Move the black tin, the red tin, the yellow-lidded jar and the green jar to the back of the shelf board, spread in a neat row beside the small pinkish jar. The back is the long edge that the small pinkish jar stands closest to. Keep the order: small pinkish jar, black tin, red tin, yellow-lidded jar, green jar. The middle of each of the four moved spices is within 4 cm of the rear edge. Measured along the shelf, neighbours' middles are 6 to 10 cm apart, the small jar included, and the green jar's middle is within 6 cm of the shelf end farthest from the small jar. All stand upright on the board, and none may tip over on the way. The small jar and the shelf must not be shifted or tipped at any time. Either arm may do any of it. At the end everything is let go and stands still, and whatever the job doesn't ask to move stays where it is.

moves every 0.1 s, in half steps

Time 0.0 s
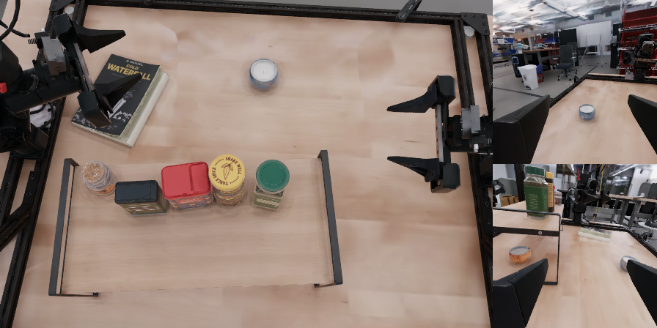C571 R560647319401514505503491600080 L452637345591502542542503409080

L511486489
L523474480
L538456464500502506500
L549450455497504512500
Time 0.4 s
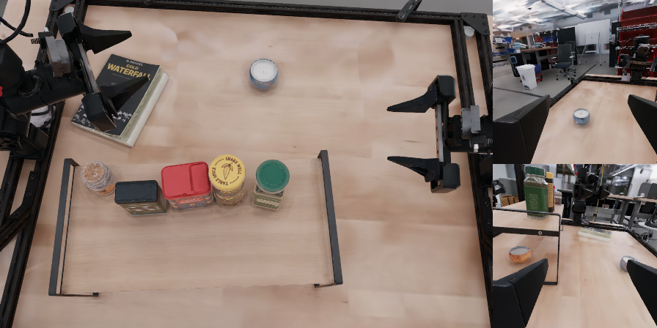C571 R560647319401514505503491600080 L458631340591505540540504409080

L551454449495510520500
L547462455494510526500
L536474466497510522500
L539478462497510522500
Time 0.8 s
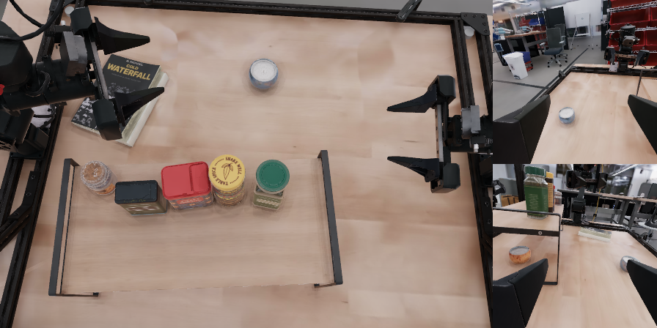C571 R560647319401514505503491600080 L466624332592521534533507406080

L545478459494510526500
L537478462495508522500
L539484462495508522500
L547484455494510524500
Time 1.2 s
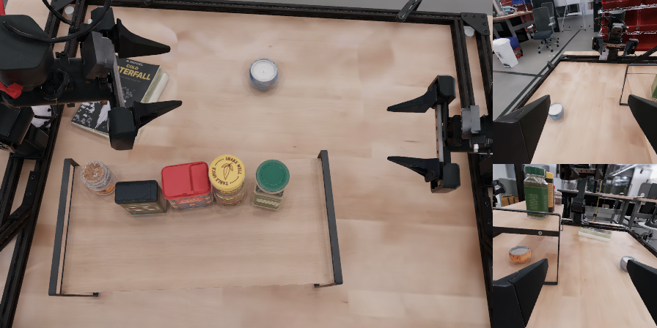C571 R560647319401514505503491600080 L475619324589537528527509404080

L541486461495510522500
L539490460495510522500
L547490455494510526500
L541492461495508522500
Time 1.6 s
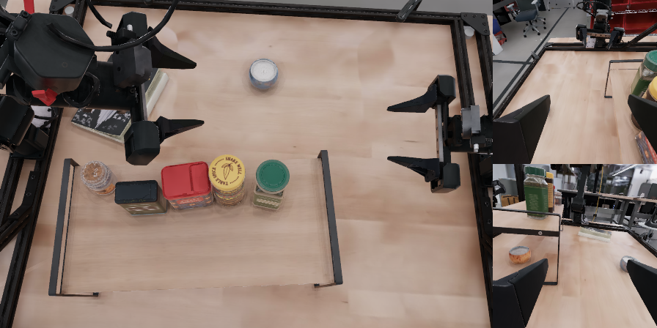C571 R560647319401514505503491600080 L483617316583552520518509402080

L541494459495508522500
L547498453494512526500
L541498459495510522500
L539500458495510522500
